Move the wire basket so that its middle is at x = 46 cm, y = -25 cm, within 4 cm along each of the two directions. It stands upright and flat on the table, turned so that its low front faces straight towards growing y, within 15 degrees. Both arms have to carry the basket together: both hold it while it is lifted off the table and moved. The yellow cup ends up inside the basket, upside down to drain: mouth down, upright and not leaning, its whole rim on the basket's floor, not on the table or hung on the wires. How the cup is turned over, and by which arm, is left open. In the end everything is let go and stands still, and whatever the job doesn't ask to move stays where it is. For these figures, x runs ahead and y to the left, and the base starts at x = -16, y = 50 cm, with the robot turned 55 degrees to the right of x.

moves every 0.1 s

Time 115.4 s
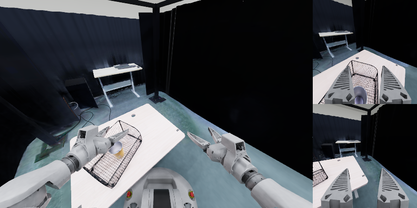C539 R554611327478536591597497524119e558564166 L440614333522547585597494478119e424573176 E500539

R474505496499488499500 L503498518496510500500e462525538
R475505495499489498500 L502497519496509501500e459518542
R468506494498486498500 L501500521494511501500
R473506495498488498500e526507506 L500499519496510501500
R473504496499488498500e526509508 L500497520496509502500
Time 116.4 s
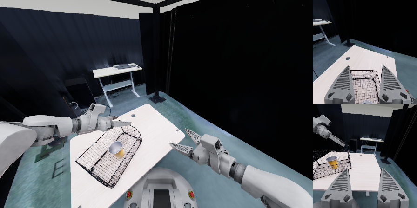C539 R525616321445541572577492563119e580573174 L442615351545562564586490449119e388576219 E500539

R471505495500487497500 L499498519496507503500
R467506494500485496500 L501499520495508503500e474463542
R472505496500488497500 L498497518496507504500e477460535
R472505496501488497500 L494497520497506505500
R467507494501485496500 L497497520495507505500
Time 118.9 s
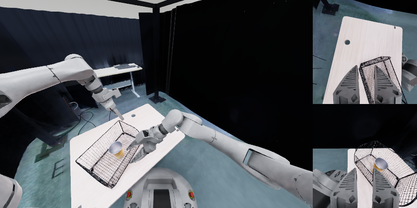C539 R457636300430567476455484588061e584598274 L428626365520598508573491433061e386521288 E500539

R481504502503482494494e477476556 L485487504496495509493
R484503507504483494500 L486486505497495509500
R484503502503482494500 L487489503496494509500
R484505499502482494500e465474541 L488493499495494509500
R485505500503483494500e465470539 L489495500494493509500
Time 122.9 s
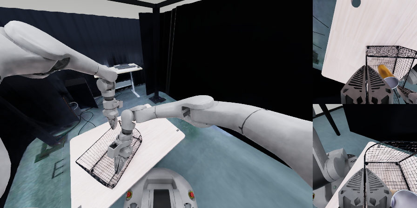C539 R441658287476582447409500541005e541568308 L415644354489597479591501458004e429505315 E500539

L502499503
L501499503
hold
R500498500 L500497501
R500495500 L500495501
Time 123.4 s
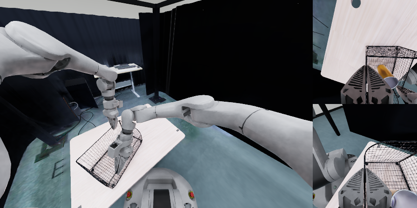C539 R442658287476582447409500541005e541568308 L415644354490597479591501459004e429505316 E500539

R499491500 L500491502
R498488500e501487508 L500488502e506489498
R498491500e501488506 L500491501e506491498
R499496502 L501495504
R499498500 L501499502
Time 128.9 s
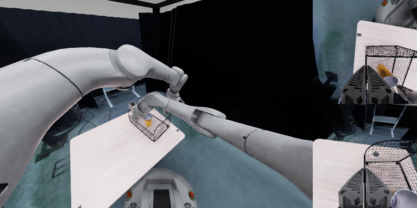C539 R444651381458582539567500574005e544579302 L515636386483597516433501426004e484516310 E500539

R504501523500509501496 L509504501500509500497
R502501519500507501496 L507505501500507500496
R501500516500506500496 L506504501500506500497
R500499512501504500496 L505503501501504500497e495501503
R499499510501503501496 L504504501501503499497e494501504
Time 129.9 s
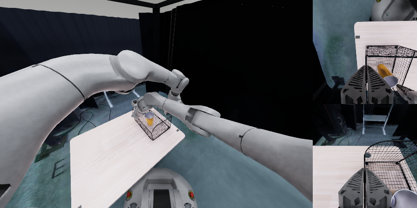C539 R447654393464582545578500562005e537576302 L518639387486597519421501438004e483518311 E500539

R498502504500502501496 L502504500
R498501503 L502503499
R498499502 L503501500
R498498502 L503500500
R498497502 L503500500
R498497502 L502500500
R498497502 L502500500
R498497502 L502500500
R498497502 L502500500
R498498501 L502501500
R498498501 L502501500
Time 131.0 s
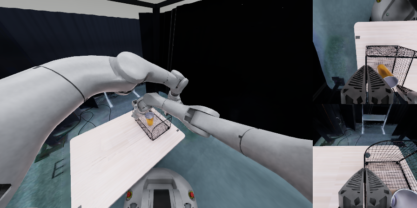C539 R447655394465582545579500561005e536576301 L518640387486597519421501438004e482519311 E500539

R498498501
R498498502
R498498502
R498500501 L502502499
R498502501 L502504499
R498504501 L502506499
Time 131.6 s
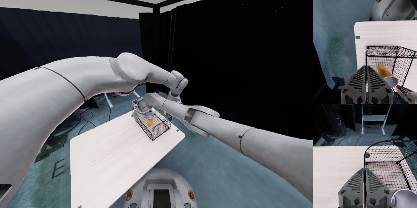C539 R448656394465582545579500561005e536576301 L519641387486597519421501438004e482519311 E500539

R498505500 L502506499
R497505499 L501507499
R497505499 L501507499
R497504499 L501506498
R498504499 L501506499500501500496
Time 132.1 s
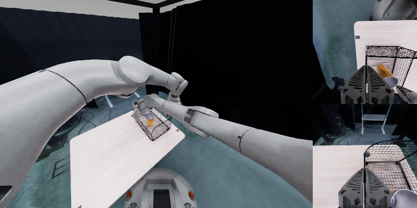C539 R448658394465582545579500561005e536576301 L519643387487597519421501438004e483521311 E500539

R497503499 L501504499
R498502499 L501503499
R500500500 L500500500
hold
hold
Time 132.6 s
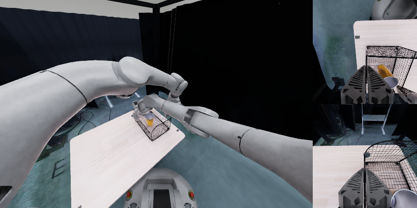C539 R447658395464582546579500561005e536576301 L518644387486597519421501439004e483522311 E500539

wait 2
R500500500500500500540 L500500500500500500540
R500500500500500500540 L500500500500500500540
R500501500500500500540 L500500500500500500540
R501501500500500500519 L499500500500500500519
R501501500500500499509 L499500500500500500510
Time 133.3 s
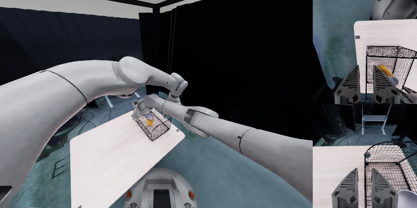C539 R447657395464581546579501561054e536576301 L519644387487597520421501439054e483521311 E500539

R501501500
hold
R502501499
R502501499
R504496497 L502487497
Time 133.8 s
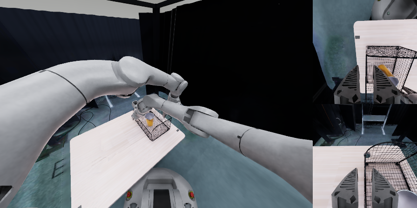C539 R447657395465582546579500561055e536576301 L519643387487597519421501439055e482520311 E500539

R506491494 L504475495
R509481488 L503460496
R512475484 L502454497500499499500
R518472476501501503513 L489452509499498496513
R522471469503502506513 L477454519497497494513
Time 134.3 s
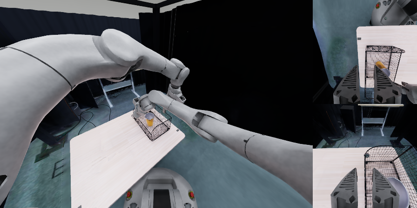C539 R452644387463580548580501560063e546582299 L517625386490598517422503438063e476507312 E500539

R523480466502502507531 L470471517497497495531
R521487467501502507525 L470487511497497496525
R520488469501502506514 L470495507497497497514
R514494479500501504500 L479497505498498498500
R514493480500500505522 L477503501497498498523
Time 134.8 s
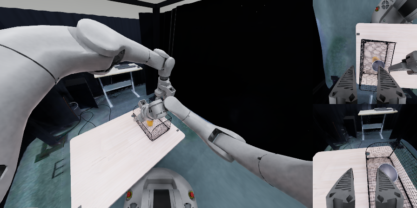C539 R461636374456574551581508558095e560595288 L504619391495599512425504434095e465503315 E500539

R518486476500501507522 L470508499496497498522
R521485472500501508512 L464511500496496498513
R514492482500501505500e527507485 L478508499497498498500
R513492483499500506509e529504486 L479512497497498499510
R515487483499500508509 L477517495497498499509e491502502
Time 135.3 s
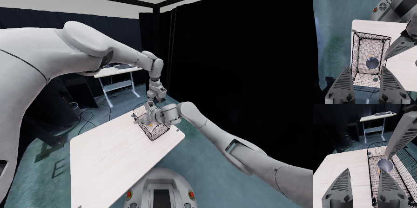C539 R467630364448569551580516558115e572599280 L493622391497600508428503431114e457504317 E500539

R516489483499501508505 L476518495497497499506e492502502
R513493484498500507500 L483510497
R509495488498500505500 L488507498499499499500
R509495492498500504500 L491508499
R507493493498500505500 L493509499499499499500
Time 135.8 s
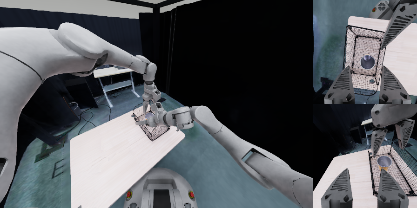C539 R473625358441564549577526558119e582600273 L484628390498600504430502428119e453505317 E500539

R507494495499500504500 L494509499
R505496495499500504500 L494507499499499500500e505505501
R505496496499500503500 L496506499e507504501
R505496497499500503500 L500503501
R504495497499500503500 L499503500
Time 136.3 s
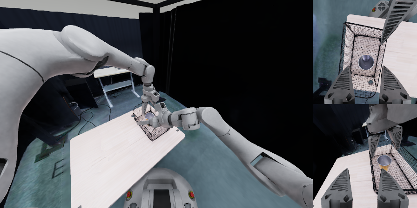C539 R476623355437561548575532558119e587600269 L482632389499600503431502427119e454506318 E500539

R504496497 L497504500499500500500
R503496498499500503500 L497504499
R502497500 L499504498
R502499501 L500502498
R501498502 L500502498
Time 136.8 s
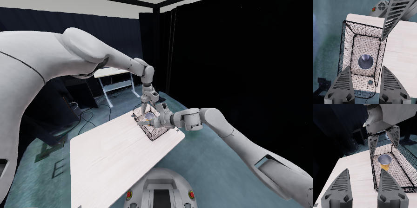C539 R476622354435560546574535558119e589600267 L481632389499600503432501427119e454507318 E500539

R501498502 L500502498
R501498502
R501498501
hold
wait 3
L501510501
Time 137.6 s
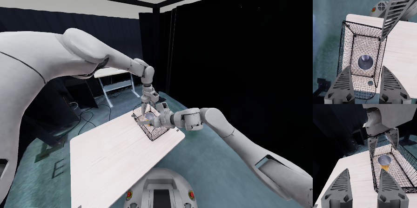C539 R477622354435560547574535558119e589600267 L481633389499600502431501427119e454508318 E500539

L501520501
L501527501
L500529501
L499530501
L499529501
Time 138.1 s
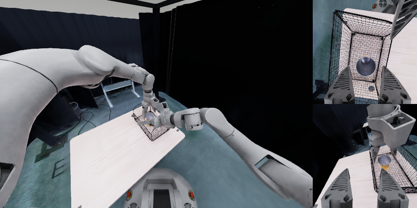C539 R477622354435560547574535558119e589600267 L481646389499600502431501427119e456517320 E500539

L499519501
L500515501
L499515502
L499511501
L499508501
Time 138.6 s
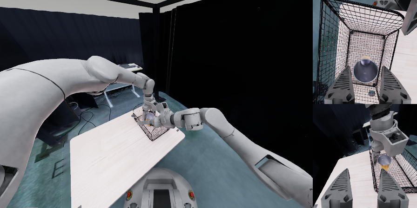C539 R477622354435560547574535558119e589600267 L481653389499600502431501427119e458523320 E500539

L499507502
L499502502500500500460
L499497502500500500460
L500493501500500500460
L501491501500500500461
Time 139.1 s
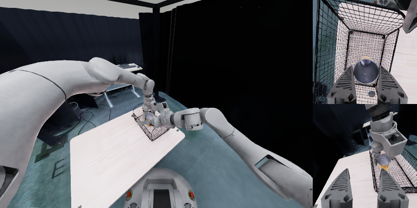C539 R477622354435560547574535558119e589600267 L481653389499600501431500428100e458524320 E500539

L501489503500499500461
L502488503500499500461
L502491503
L502494503
L502497502
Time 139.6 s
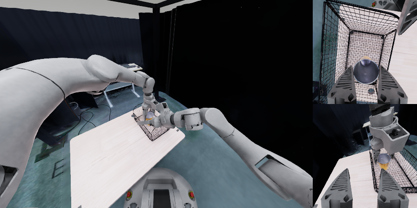C539 R477622354435560547574535558119e589600267 L480651389498600501431499427100e458522320 E500539

L502497502
L502497501
L502497502
L501498502
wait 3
R504495503498499503500 L499489500
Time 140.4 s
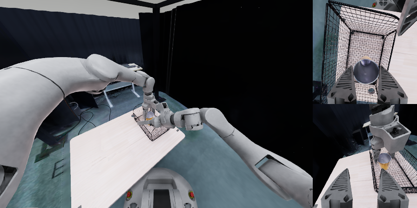C539 R477621354434559546573536558119e590599267 L481649389498600501431500427100e457520320 E500539

R508490505495498507500 L498478499
R513489508493498510500 L493469498502502496490
R516488508491497512500 L490467497504503493490
R517489507489497513500 L484468496506505489490
R517491508489498512500 L484470495508507486490
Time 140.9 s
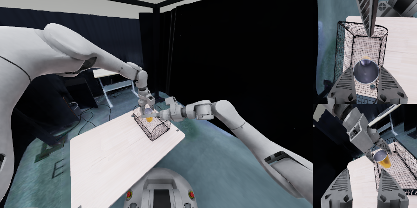C539 R483613358421550535561558554119e596595269 L478636387511599507428513432100e442505317 E500539

R514492508490498511500 L485473492508507484490
R513491507491498511500 L489476491508506483490
R511492507491498510500 L491479490507505482490e441494478
R511493506491498510500 L492481490507504482490e443502477
R510492506492499510500 L494483489507503481490
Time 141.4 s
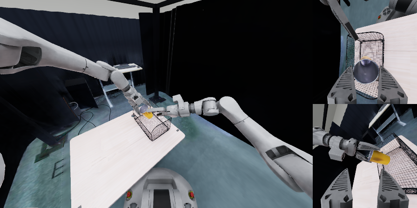C539 R488609362411538526546577544119e598593272 L474625384542589518431544443100e415498307 E500539

R509493506492499509500 L494484488507503482490
R508494505492499509500 L495484487507503482490
R507493505492498510500e505492509 L496484487508503482490
R506494503492498510500e506491509 L497485486508502482490
R510493509492500509500 L497487484507502481490
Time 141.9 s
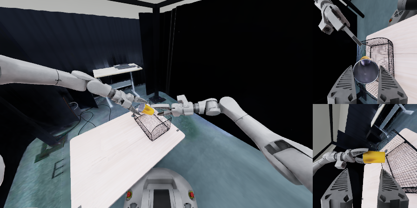C539 R492605364406527520532588534119e599590275 L473616380566570528445570454100e398504297 E500539

R508493507492500509500 L497487483507502482490
R506494504491499510500 L497487485507501482490
R505494503491499511500 L499485485507501482490
R505494504491499511500e500493511 L498487483507501483490
R505495504490499511500e501491512 L498487484507500483490e487525488
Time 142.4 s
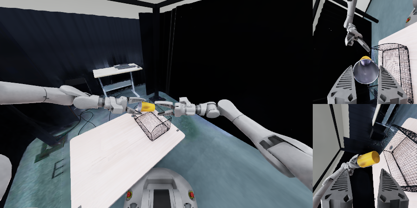C539 R496602366402510516513598517119e597589279 L474605374586537535473591470100e388516289 E500539

R510493510492500510500 L497489485507500484490
R507495506494500507500 L497497486504500490490
R503498502494499506500 L498498488502500493490
R502497501494499507500 L499493492503501493490
R501498501495499506500e502493507 L499495492503501494490
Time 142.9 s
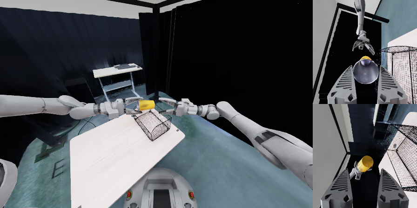C539 R500600370401500516501600507119e595588283 L473600370591519538489597478099e385522287 E500539

R500499500496499504500e505492506 L499498492501501495490
R506495507 L500500494501500497490
R503496504498500503500 L500500494501500498490
R502499501497500504500 L499498495501500498490e501500502
R500501499497499503500e501496504 L499497495501501497490e502500503
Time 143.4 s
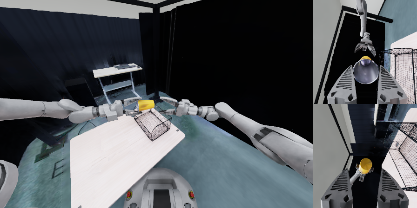C539 R500600370401494516494600501119e596586286 L472597368592512538496598480099e385524287 E500539

R500501499497499503500e503494504 L500495497502501497490
R503495505 L500499496
R502496503 L500503495
L501502497
L501503497
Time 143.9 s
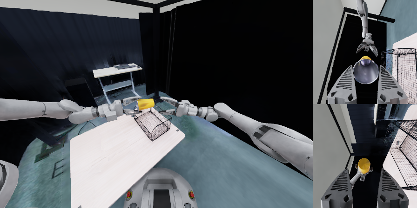C539 R501599371402492516491600499119e596584286 L472596368592509538498598482099e385524287 E500539

L501503497
L501503497
L500502498
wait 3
R491499502499501500500
R482497503
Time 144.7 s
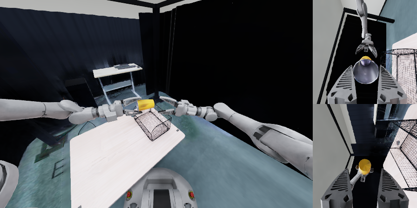C539 R499599371402492516492600499119e596585286 L472597367592509538498598482099e385525287 E500539

R476498502
R475497503
R482498502
R485498502
R486499502e499498503
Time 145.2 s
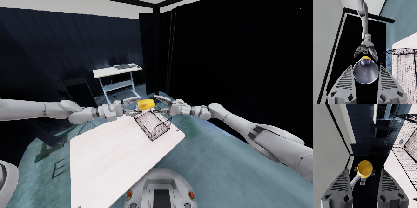C539 R489598372402492516492600498119e593586287 L472597367592509538498598482099e385525287 E500539

R486499502e500498503
R491496504
R492497503
R492500500
R492500500
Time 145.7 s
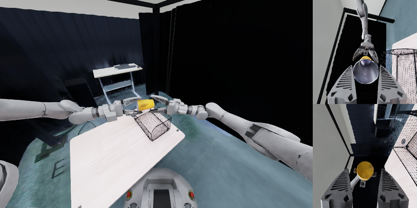C539 R485597374402492517491600499119e592586288 L472597367592509538498598482099e385525287 E500539

R492500500
R493500500
R493500501
R495500500500500500460
R498500500500500500460
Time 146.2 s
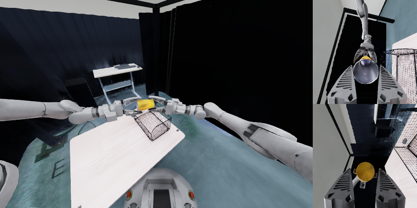C539 R482597374402492517491600499088e591586289 L472597367592509538498598482099e385525287 E500539

R499501499500500500460
R500501500500500500467
R500500500500500500474
R500500499500500500474
R500500499500500500475
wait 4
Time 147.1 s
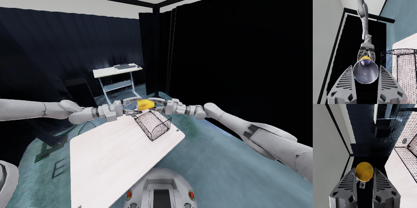C539 R482597374402492517492600499069e591586288 L472596367592509538498598482099e385525287 E500539

L500500500500500500522
L500500500500500500522
L500500500500500500520
L500499500501500500505
hold
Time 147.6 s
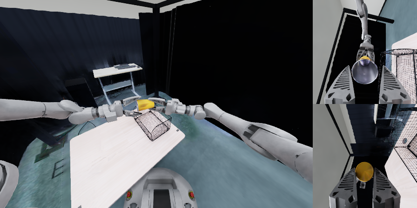C539 R482597374402492517492600499069e591586288 L472597367592510537497598482119e385525287 E500539

L500498501
L500498502
L489497497
L477496492
L468495488
L466495487
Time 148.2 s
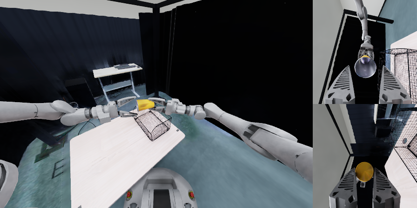C539 R482597374402492517492600499069e591586289 L463596363592509537497598483119e383524284 E500539

L474497491
R501511504501500495490 L487499496
R502521508502499490490 L496500498
R502523509504498485490
R502518508506497483490
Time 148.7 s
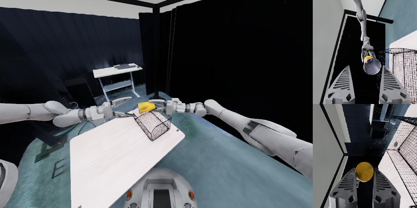C539 R483605377401506515506600502069e591583292 L458595362592509538498598483119e382524281 E500539

R503514506507497482490
R503513506507496482490
R503510506508496483490
R502509506509496483490
R501509505509496483490 L500501499
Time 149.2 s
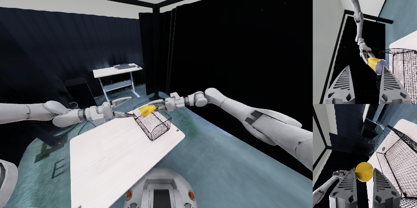C539 R484611379406531512533593514069e593576297 L458595361592509538498598482119e382524281 E500539

R501509506509496483490 Le498504497
R501509506509495484490
R499510505510495484490 L500504497
R498509505510495484490e498483512
R498509506510495484490e497483512
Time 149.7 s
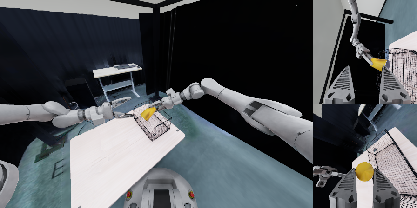C539 R485618381419558512558575532069e591569303 L458596361592509538498598482119e382525280 E500539

R499506511511496484490
R497507510511496484490
R496510508511496484490
R496510508511495485490
R496511508511495485490
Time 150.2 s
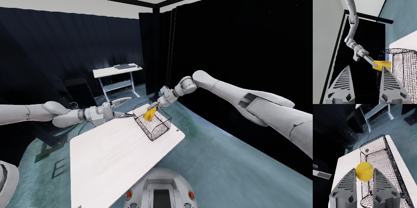C539 R485624385437575519573549548069e587564308 L458596361592509538498598482119e382525280 E500539

R496512507511496485490
R494514506511496485490
R494514508512496485490
R494516508512495485490
R493517508511495485490
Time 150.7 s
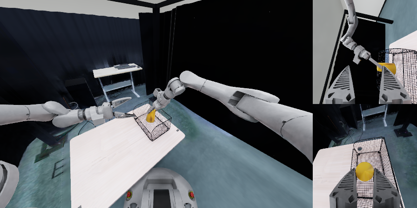C539 R484633388457585530578518560069e580564311 L458596361592509538498598482119e382525280 E500539

R492521508510496487490
R493522507508497490490 L500500499
R494520506506498493490
R496517504504499496490
R497514502
